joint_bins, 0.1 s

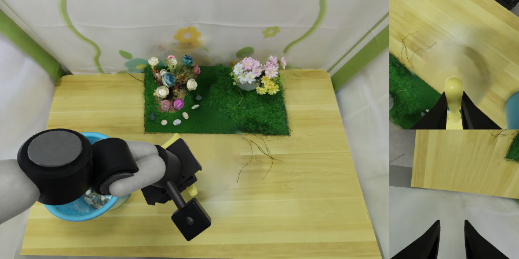R joints -105 127 -95 -138 -7 -12 -78, 190 -330 362, 14 0 -99, 96 25 14, 26. L joints -98 61 -104 -122 4 -14 -47, 271 58 272, -8 -35 -93, -56 79 -24, 14. Camera 219 35 731, 33 2 -95, 1 -100 -2

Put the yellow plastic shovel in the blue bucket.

128 128 128 128 128 128 128 74 128 136 128 132 135 117 123 0
